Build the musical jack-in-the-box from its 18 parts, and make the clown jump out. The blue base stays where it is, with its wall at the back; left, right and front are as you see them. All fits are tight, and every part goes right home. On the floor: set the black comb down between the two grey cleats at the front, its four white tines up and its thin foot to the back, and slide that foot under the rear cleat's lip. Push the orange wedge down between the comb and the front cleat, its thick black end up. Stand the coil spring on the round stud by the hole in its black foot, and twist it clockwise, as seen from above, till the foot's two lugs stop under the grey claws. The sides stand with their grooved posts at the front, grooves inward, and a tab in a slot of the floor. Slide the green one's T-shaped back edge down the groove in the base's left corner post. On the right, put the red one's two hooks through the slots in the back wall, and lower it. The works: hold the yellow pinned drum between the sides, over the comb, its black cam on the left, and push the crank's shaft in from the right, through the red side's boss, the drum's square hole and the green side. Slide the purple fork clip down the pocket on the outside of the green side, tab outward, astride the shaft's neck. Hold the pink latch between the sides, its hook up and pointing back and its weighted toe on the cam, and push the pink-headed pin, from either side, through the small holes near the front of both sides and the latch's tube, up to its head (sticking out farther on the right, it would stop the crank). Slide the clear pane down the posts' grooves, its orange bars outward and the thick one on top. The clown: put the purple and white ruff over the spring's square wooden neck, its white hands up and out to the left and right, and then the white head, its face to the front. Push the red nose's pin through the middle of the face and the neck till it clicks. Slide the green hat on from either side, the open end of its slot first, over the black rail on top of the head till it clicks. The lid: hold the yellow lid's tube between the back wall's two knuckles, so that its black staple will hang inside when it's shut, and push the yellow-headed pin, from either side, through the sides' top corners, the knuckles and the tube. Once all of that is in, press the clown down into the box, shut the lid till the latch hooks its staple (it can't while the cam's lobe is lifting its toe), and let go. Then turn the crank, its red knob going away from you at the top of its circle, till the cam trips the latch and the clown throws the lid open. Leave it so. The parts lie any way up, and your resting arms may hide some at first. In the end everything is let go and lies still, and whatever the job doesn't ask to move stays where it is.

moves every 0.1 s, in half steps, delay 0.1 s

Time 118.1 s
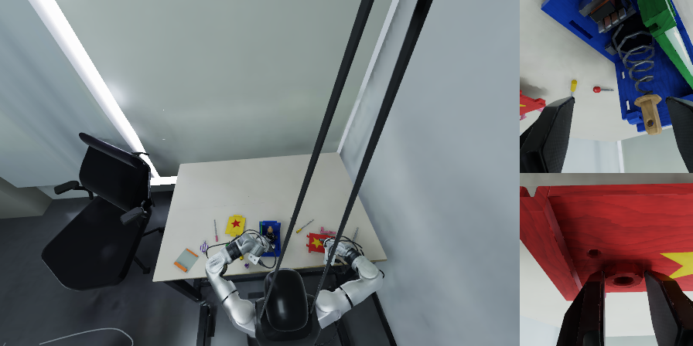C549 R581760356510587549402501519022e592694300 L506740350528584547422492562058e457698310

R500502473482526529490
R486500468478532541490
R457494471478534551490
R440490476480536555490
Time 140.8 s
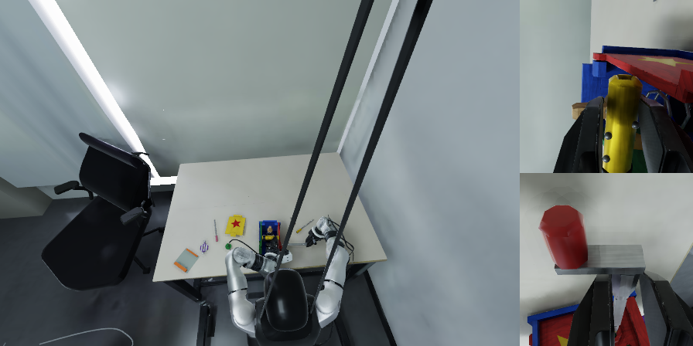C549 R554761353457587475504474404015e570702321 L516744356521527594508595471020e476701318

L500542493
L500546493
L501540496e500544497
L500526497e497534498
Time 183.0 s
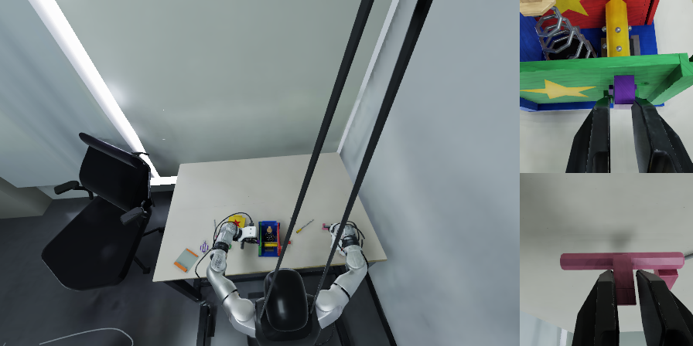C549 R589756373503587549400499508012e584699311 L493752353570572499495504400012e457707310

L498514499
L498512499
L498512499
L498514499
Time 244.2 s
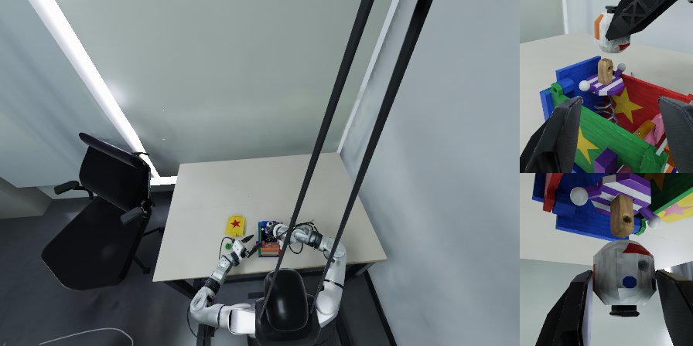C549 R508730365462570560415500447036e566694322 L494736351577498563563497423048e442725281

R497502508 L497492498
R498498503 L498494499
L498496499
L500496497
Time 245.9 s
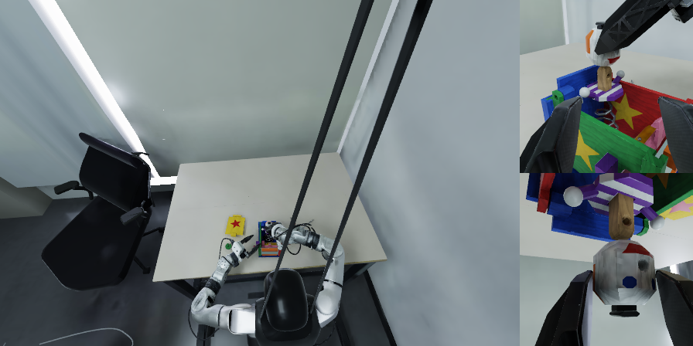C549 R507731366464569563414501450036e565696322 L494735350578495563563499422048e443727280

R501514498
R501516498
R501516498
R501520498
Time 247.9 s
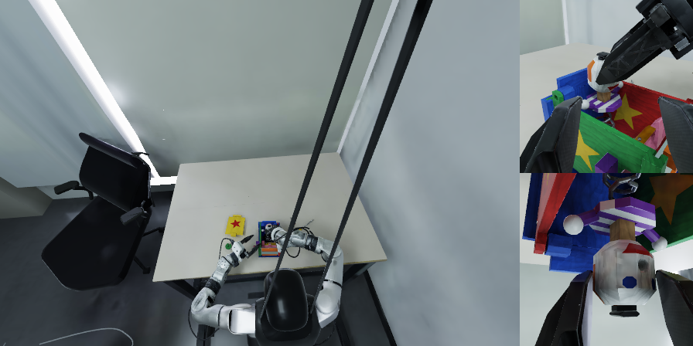C549 R507739366464569563413501450036e565700323 L494735350578495563563499422048e443727280

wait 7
R503500500498500499509
R504500498
hold
hold
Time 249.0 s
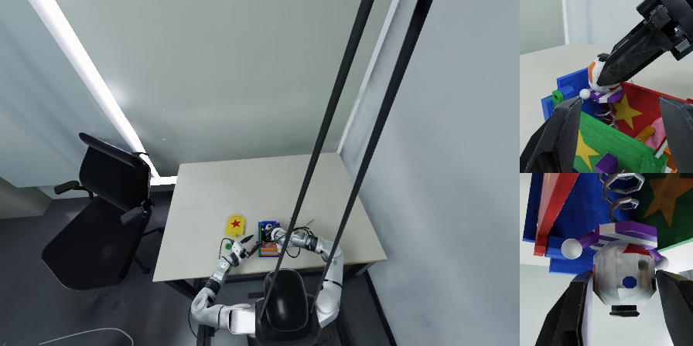C549 R507739366464569563414502450036e565700323 L494735350578495563563499422048e443727280

hold
R502498501
hold
hold
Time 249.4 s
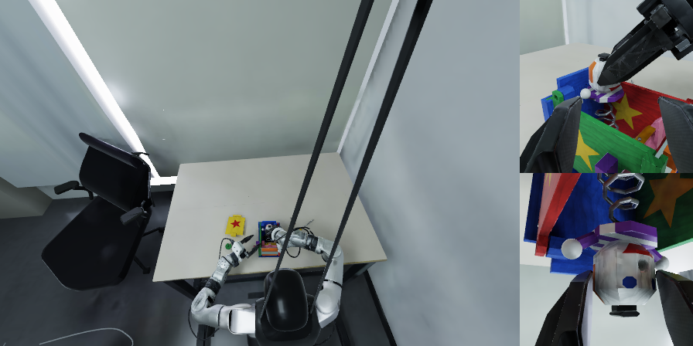C549 R507739366465569563414502450036e565700323 L494735350578495563563499422048e443727280

hold
hold
R500500500500500500514 L479506492495494504500
R500500500500500500508 L459512485487488508500
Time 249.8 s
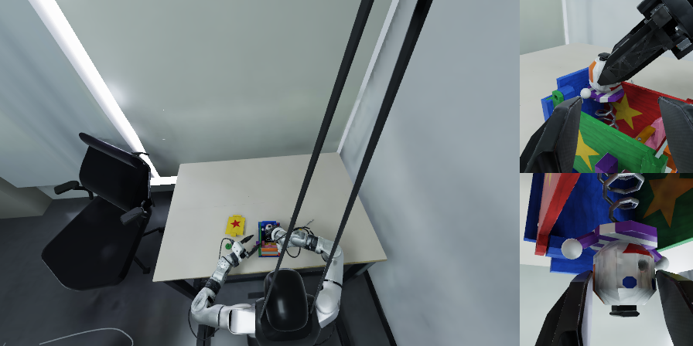C549 R507739366465569563414502449039e565700322 L494735350577495563563499422048e442725279

R504488491 L429518475477476515500
R511476481 L413520474471470516500
R516458465 L406528476466464520500
R517444453 L409530483466462520500
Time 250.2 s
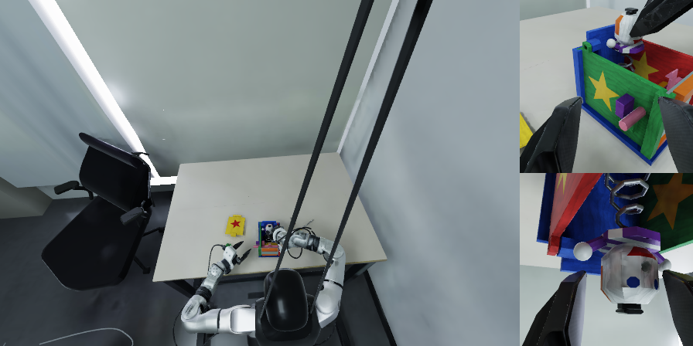C549 R510737364466570563413502450044e568699322 L480741345567516573574496433048e438715272

R515460466495500516500 L413536494465460521500
R507480483489502529500 L413544501463460520500
R509490504481508550500 L413558511462458522500
R513488512477514562500 L409572513460458525500
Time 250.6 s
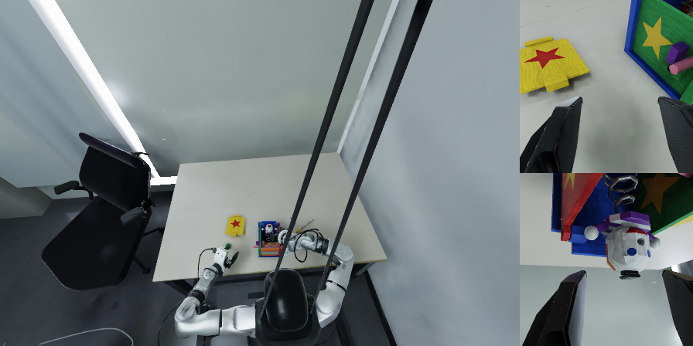C549 R513732360460569561413492452044e574697318 L465746343546539580587496452048e437703270

R517488515474518570485 L426568510466466520500
R515484516473520572485 L441558506474474516500
R518484520473522572492 L460542503481482509500
R521484522471524570500 L469532502487488508500
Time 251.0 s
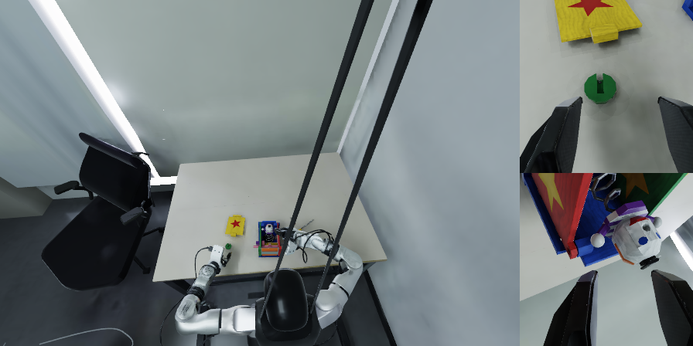C549 R517732362442560555419451468030e582702313 L455756345528556578595498468048e437704271

R521488522469526569500 L480520498491492506500
R524490525468528568500 L485514497495496504500
R527492524466530567500 L491508499
R528494526466530564500 L491504499
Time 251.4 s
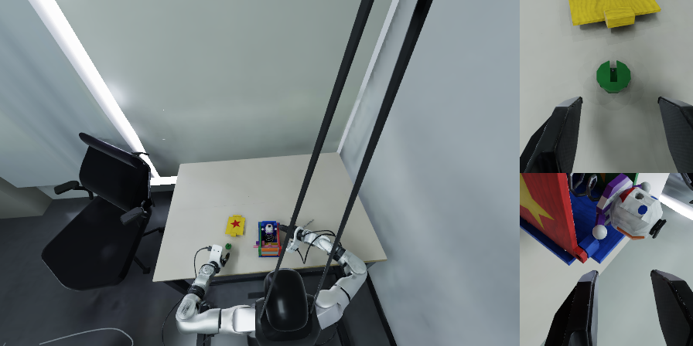C549 R521733365430546555442419494030e586706309 L453758346524560576596499471048e437706272

R528496526464534563500 L491506499
R528500526464534563500 L493506500
R530502524463538562500 L493504500
R530506524462540559500 L497502498
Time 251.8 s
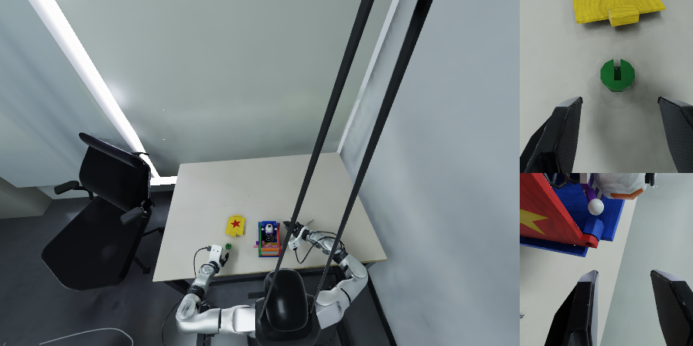C549 R527734369428533561476406523030e588711306 L452759346523561576596499472048e437706272

R531510525462542556500
R532512524463544555500
R532518524462546552500
R534520522461548551500
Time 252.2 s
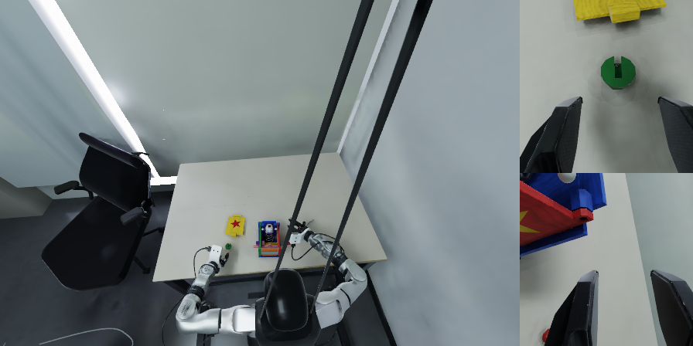C549 R532737373436527572515413546030e588716304 L452759345523561576596499472048e437706272

R532526521459548547500
R533530519457548545500
R531536515454548543500
R534540515453550540500
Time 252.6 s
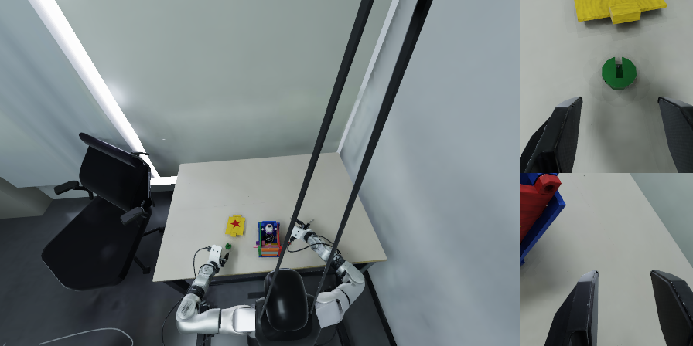C549 R538743377451531581552436556030e587720303 L452759345522561576596500472048e437706272

R533544512450548538500
R535548510449546537500
R535552510446542537500
R531552508443538538500
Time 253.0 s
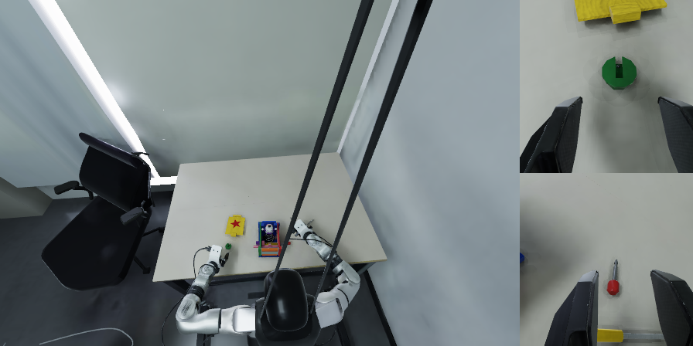C549 R543751379466547581579467552030e584723305 L452759345522561576596500472048e437706272

R524544505453528530500
R517532500465518521500
R508520499478510514500
R504512498485506511500
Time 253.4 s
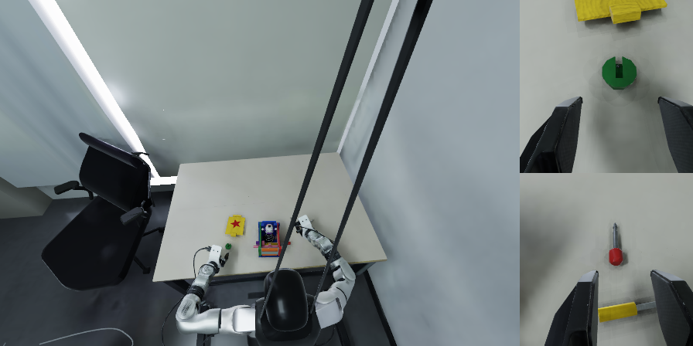C549 R548758380471562573590493542030e581723307 L452759345522561576596500472048e437706272

R498504499493502507500
hold
R496496499
R494496501
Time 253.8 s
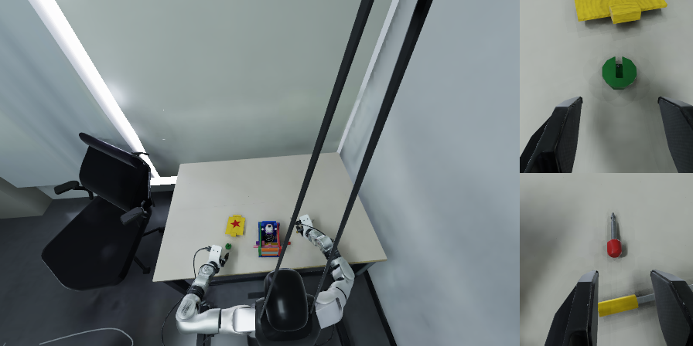C549 R548760380470565570592498540030e580723308 L452759345522561576596500472048e437706272

R494496501
R497496500
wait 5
R495516511500500500492 L505514514500500500495
R491532523500500500492 L508528526500498500495
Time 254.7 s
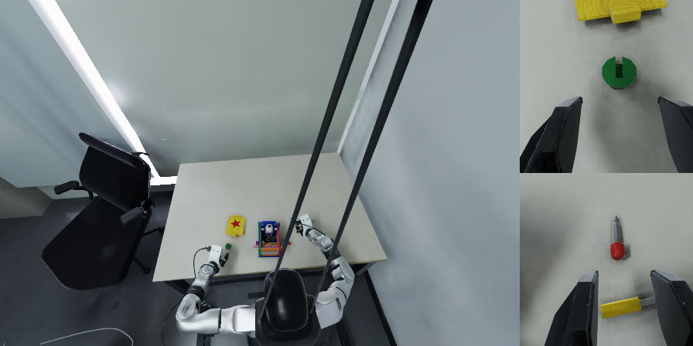C549 R547760380469564570591500541028e579723309 L452759346523561576596499472047e437707272

R491546533 L510540534
R497552535 L506544532
R500542530 L504538528
R502534524500502493500 L504532525
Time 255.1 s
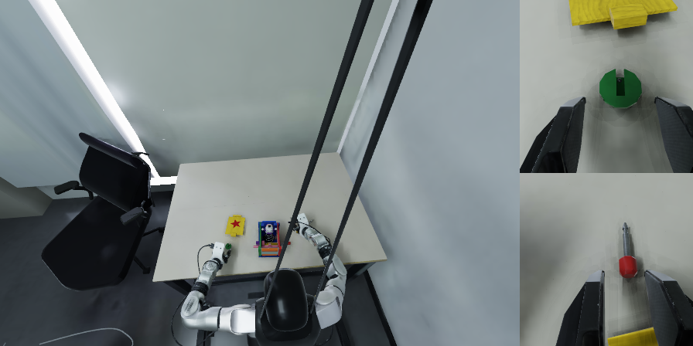C549 R544766385467564570591502541022e573725312 L454764352522560577596499473043e438715276

R501524516 L504524518
R501520513 L504516515
R503514507 L504510508
R498510503 L506504505
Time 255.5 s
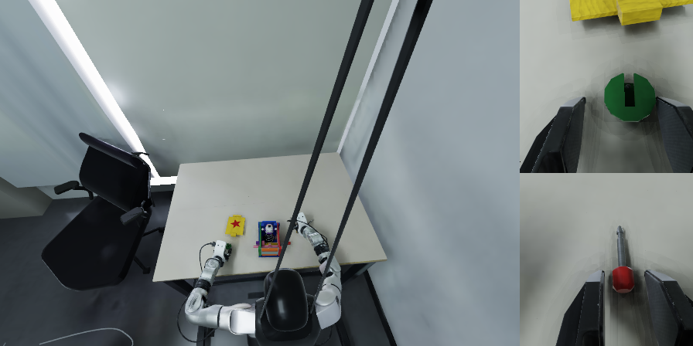C549 R544769389469564570592501540022e568725315 L454768355521561577597500474043e439719279

R500504500501496496478 L506502502498502499473
R498504499500496497478 L508500503498502499473
R498504499500496497489 L508500503500502500485
R500502500501498496489 L509500501500502500487
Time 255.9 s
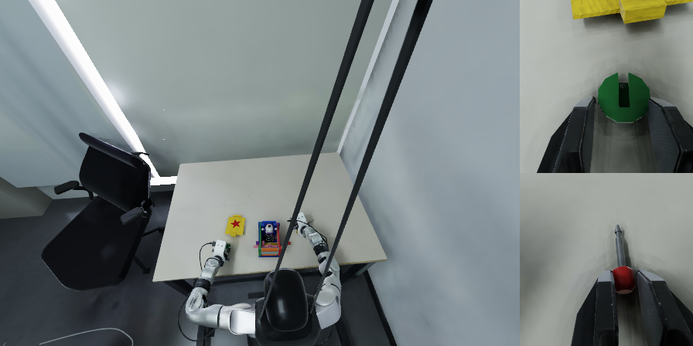C549 R544770389468564570591501540012e568725315 L454769355520562576597500474031e439719279

R500502500501498496489 L507500500500502500487
L507500500501502498487
R498494499 L503492500
R501486498 L502484501
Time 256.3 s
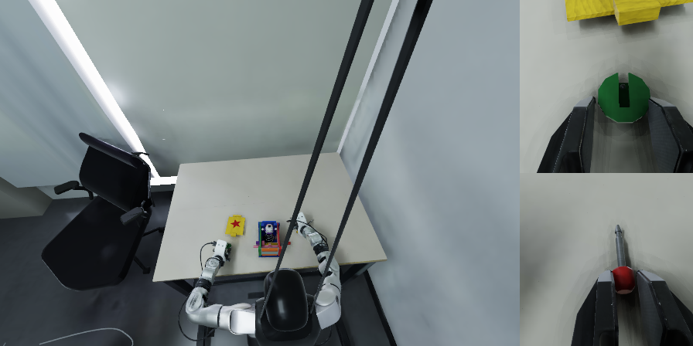C549 R544770389469564570591499541012e568725315 L454769355521561576596500473031e439719280

R498474499 L502472501
R498464499 L498462503
R496454499 L498450503
R494446501 L498446503
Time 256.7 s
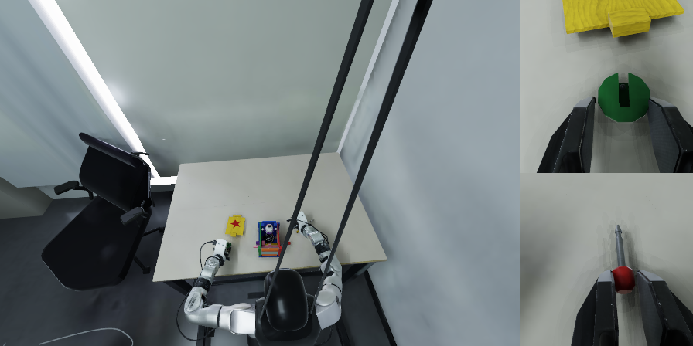C549 R544766388470565569591497542012e570723315 L455765355522562576596500472031e439717279

R492462501 L500462503
R494480501 L500480503
R498490503 L499490502
R498492503 L496492502
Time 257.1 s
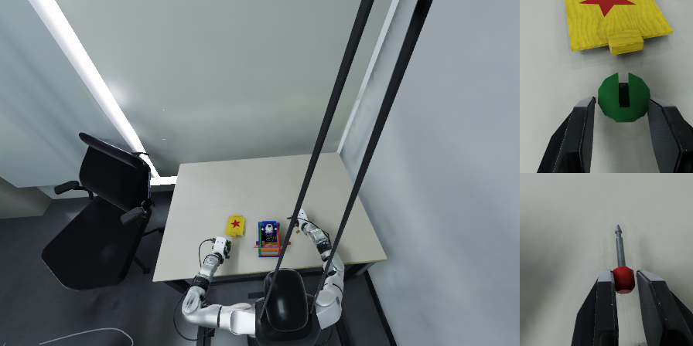C549 R544761388469565569591498542012e571721315 L455760355522562575596500472031e438714279

R498492503 L495492504
R499492502 L495492504
R499494502 L496494502
R499496502 L496496502
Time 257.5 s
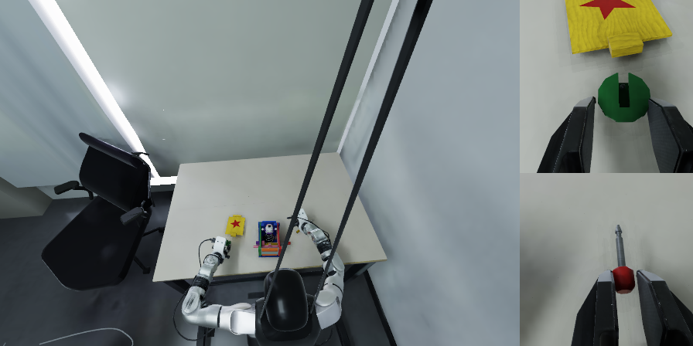C549 R544760389469565570591499542012e571721315 L455759355522561576596499472031e438714279

hold
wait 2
R495484486499504504490 L510486497507510497490
R490468473500506507490 L518474496515520493490
R475448450501508513490 L535456493525536489490
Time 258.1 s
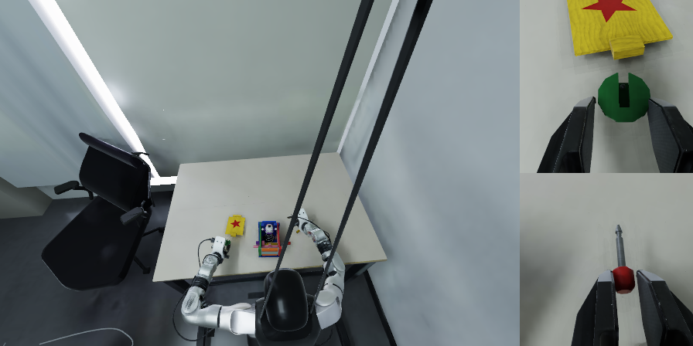C549 R544759388470564570592500540012e573722314 L455758355524560576596499471031e438713278

R469438433500510517490 L547446490534546487490
R459430421501512523490 L548446488539550487490
R456428418501514526490 L551448488541552485490
R454432417501516526490 L551456488541552485490
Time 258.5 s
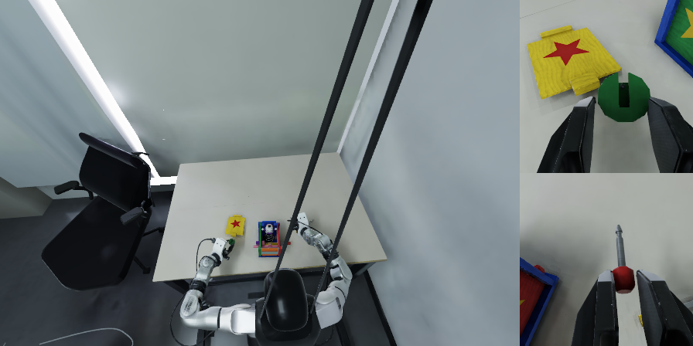C549 R540749377470562573594508532012e578725308 L463749354549542577585498447031e438714276

R454440414501516526490 L553464484539552487490
R450452412500518527490 L559474484539554487490
R445456413500520530490 L559478484539552487490
R437470417499524532490 L562488483538552485490
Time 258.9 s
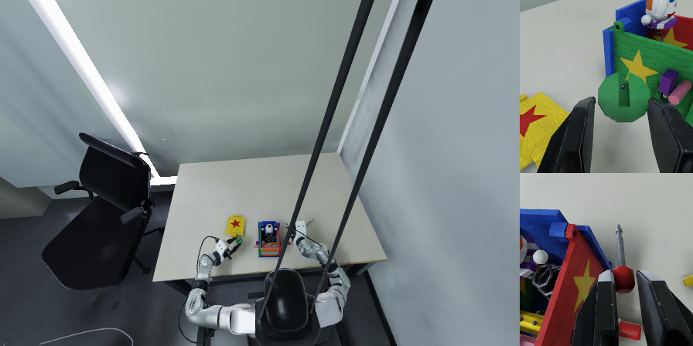C549 R531739362469556577595523521012e576732303 L473742352575517564564506423031e440721280

R433482422498526533490 L566496481537552487490
R418502436497526535490 L556506484529542491490
R414512455498530533490 L538510485520528497490
R429516478500524524490 L527512487511518498490
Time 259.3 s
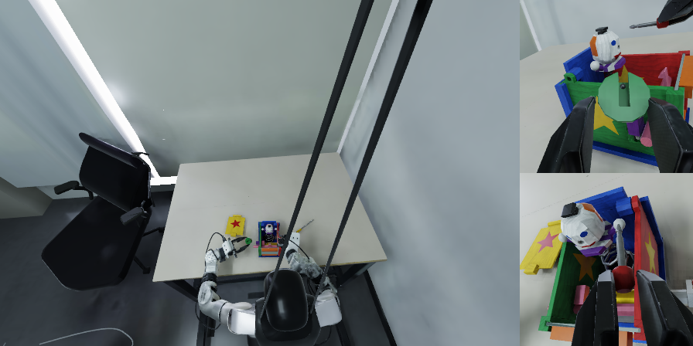C549 R518736350469550581589544507012e564742299 L484740350591498542542519411031e448730288

R453518493502520514490 L523508489508514499490
R468518499501510506490e460514473 L517506493504510498490
R471514496500506507490e466512475 L512504494500506500490
R484510495 L510502497
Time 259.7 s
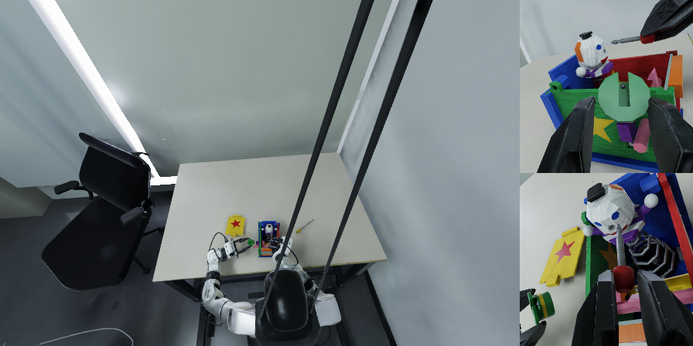C549 R509738350473547584585553497012e554746294 L486741349593495536536523410031e450732291

R492508494 L510502497
R491506491 L510504497
R490506490 L510504497
R490506490 L508502496
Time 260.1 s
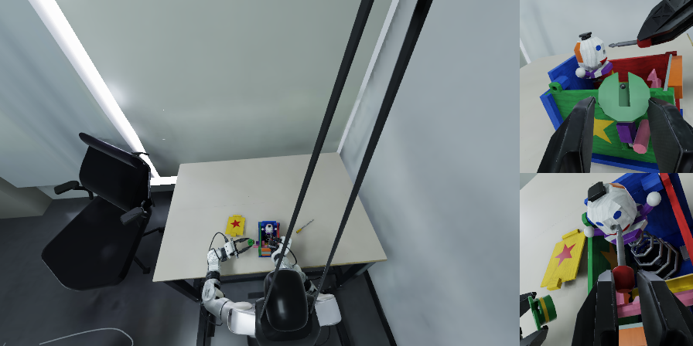C549 R509738350475546585584554495012e552746293 L486741349593495536536523410031e450732291

R490506490 L507502497
R493504493 L504500498
R496502495
hold
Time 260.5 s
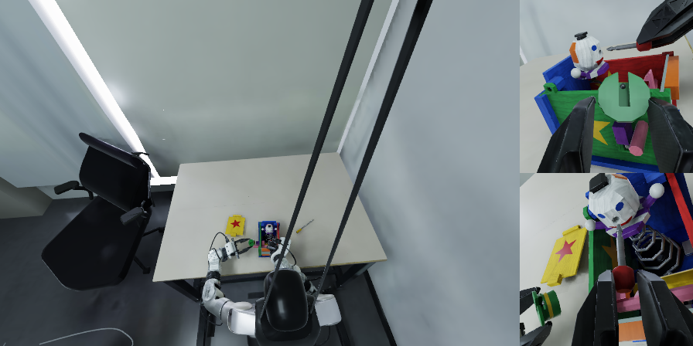C549 R508739349474547584584554496012e552746293 L487741348594495535535523409031e450732291

hold
hold
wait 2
R499500502500498500505
R499502504
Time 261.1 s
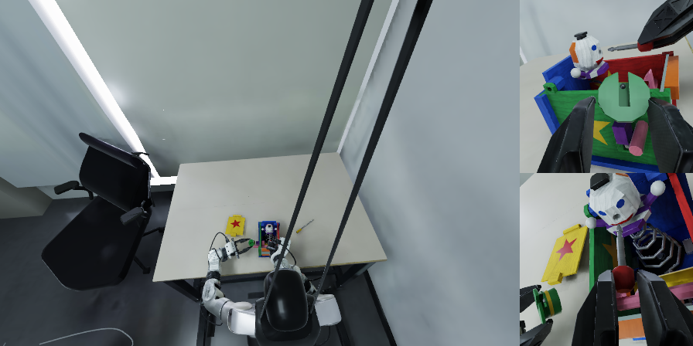C549 R508739349473547584584554496012e552747292 L487741348594495535535523409031e450732291

R499504504
R500504507500498497500
R501504508
R500502510
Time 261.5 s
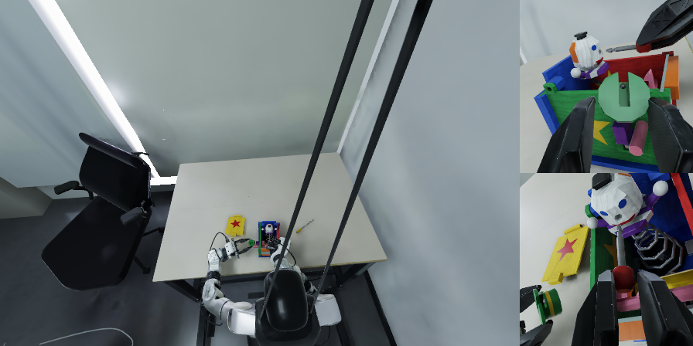C549 R508739349473546584584554498012e552747293 L487741348594495535535523409031e450732291

R500502510e490500500
R501500513e490500500
R503502512
R507502515
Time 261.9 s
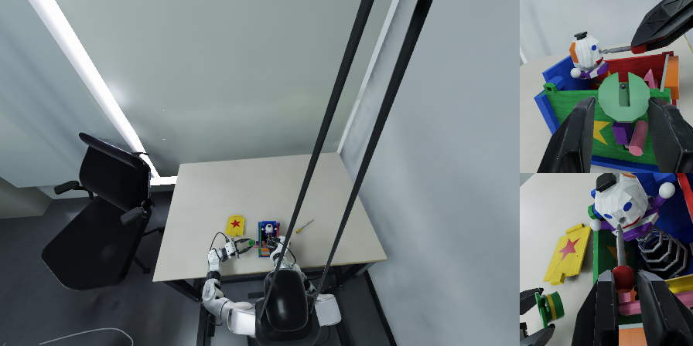C549 R507739351472547584584554498012e551746293 L487741348594495535535523409031e450732291

R502500514
R502500514
R501502508
R501500506
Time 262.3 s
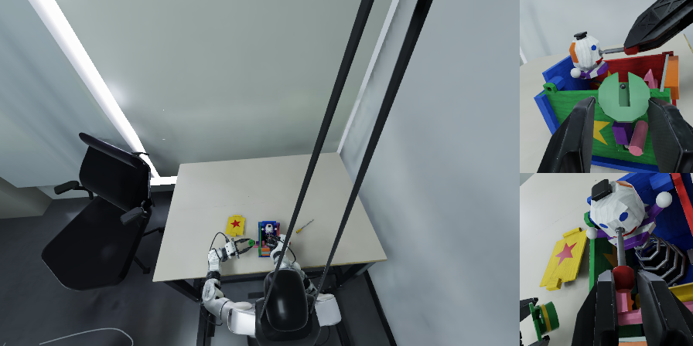C549 R508739353473547584585553498012e551746294 L487741348594495535535523409031e450732291

hold
hold
hold
hold
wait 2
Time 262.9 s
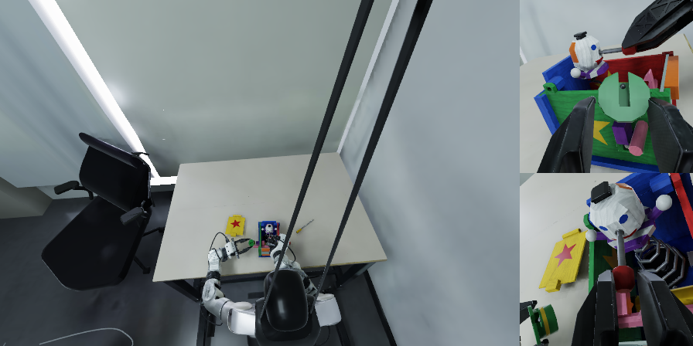C549 R508739353473547584585553498012e551746294 L487741348594495535535523409031e450732291

hold
R500500503499500502508
R501502506
R501502506
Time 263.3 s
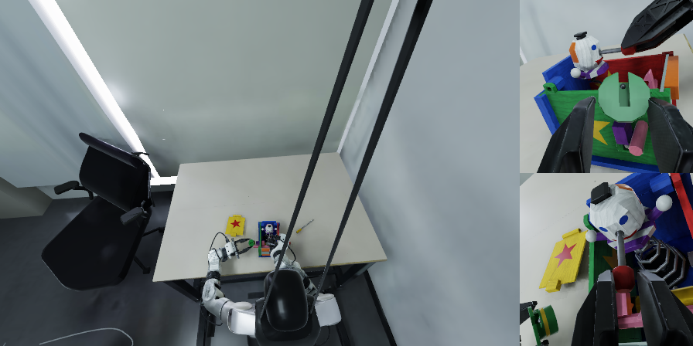C549 R508739353473547584584553497012e551746294 L487741348594495535535523409031e450732291

R501500506
R500500507
R500500510
R499502512
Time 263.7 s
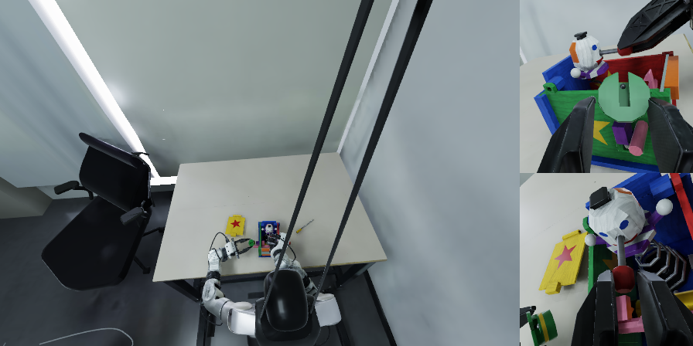C549 R508739355473547584584554497012e551746295 L487741348594495535535523409031e450732291

R499500512
R502500511
R502502511
R501502508
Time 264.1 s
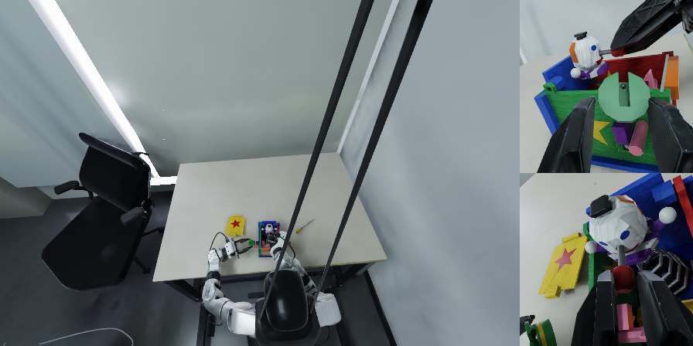C549 R508739357472547584584554498012e551745296 L487741348594495535535523409031e450732291

R502502504
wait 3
R502500504
R501500508501502498500
R502500511
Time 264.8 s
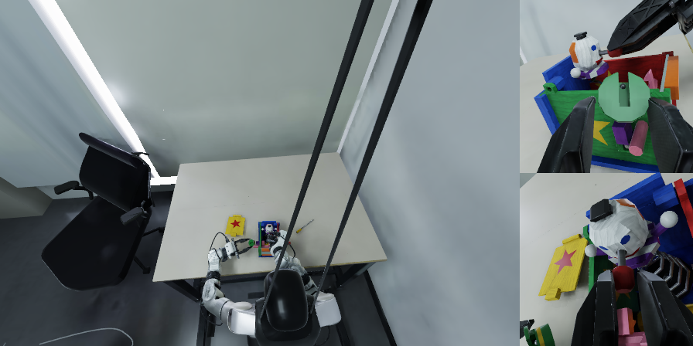C549 R508739357472547584584554498012e551745297 L487741348594495535535523409031e450732291

R502500514503504500500
R502502511
R503502510
R501500508
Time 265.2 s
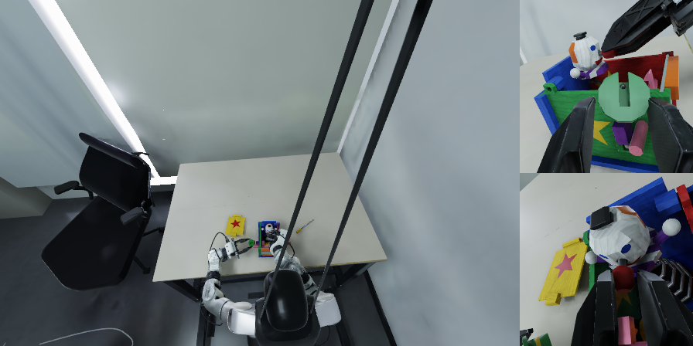C549 R508739359473546584584554498012e550744297 L487741348594495535535523409031e450732291

R501500508
R501500508
R503500507
R501500506
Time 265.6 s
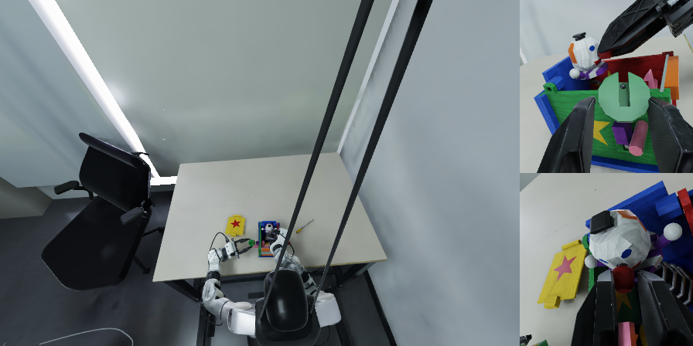C549 R508739360473546584584554497012e550744298 L487741348594495535535523409031e450732291

hold
hold
hold
hold
R502500501501500498490 L496498502498494513490
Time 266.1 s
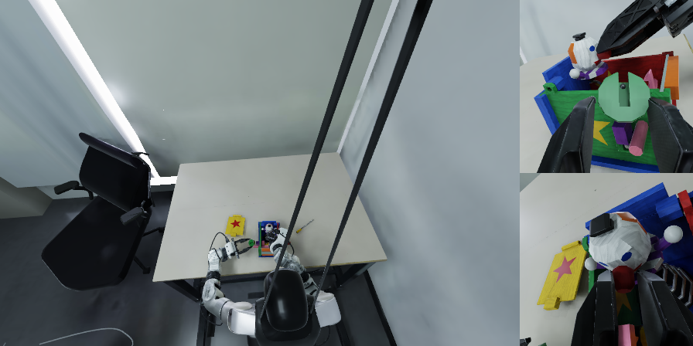C549 R508740361473546584584554497012e550744298 L487741348594495535535523409031e450731290

L489498505496486526490
R502500501501500498489 L487500501492480549490
R503500502500500500489 L489502502492476559490
R502500504500500500489 L490500500499476569490
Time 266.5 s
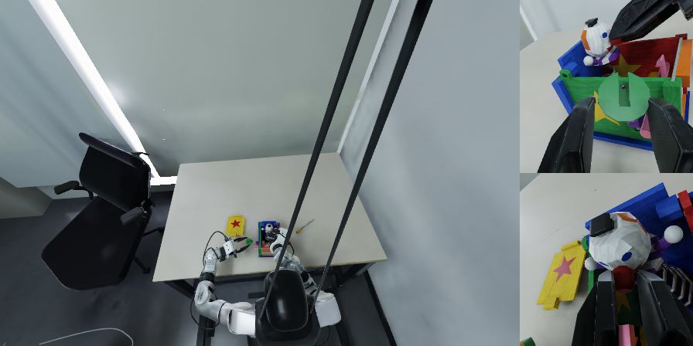C549 R508740361473546585584554497012e550744298 L483740350588514544539528412031e444724286

L490502503507476569490
L493500503515478571490
L492500504521480570490
L489496505531482570490
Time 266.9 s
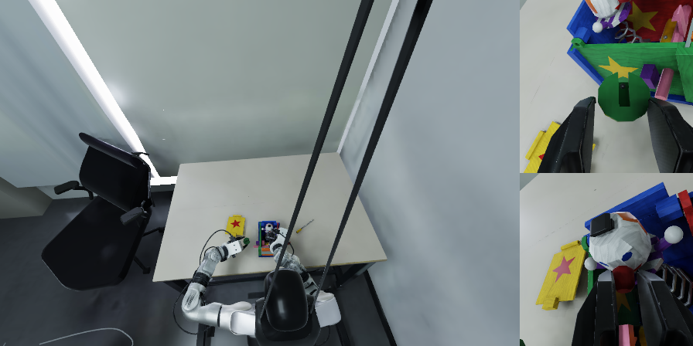C549 R507740361473546584584553498012e550744298 L481739350568546557535548420031e438710281

L489496505535484567490
L489492505543488566490
R500498503 L490488507549492565490
L491486506553496563490
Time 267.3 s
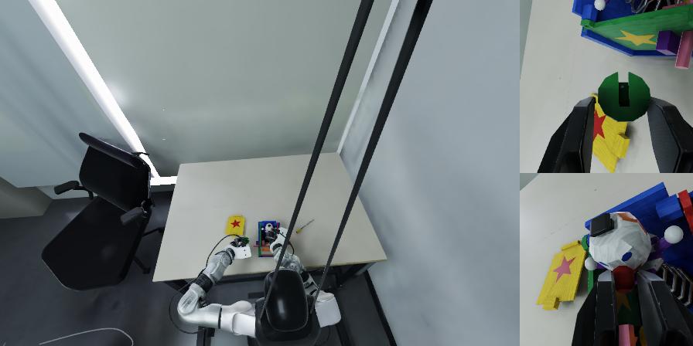C549 R507740361473546584584554498012e550744298 L479738350543554572517574435031e437704278

L491482506557498561490
R500500497500500500514 L493480507562504557490
R499498494500500500510 L497476508564508554490
R502494484500500500507 L504478505564512551490
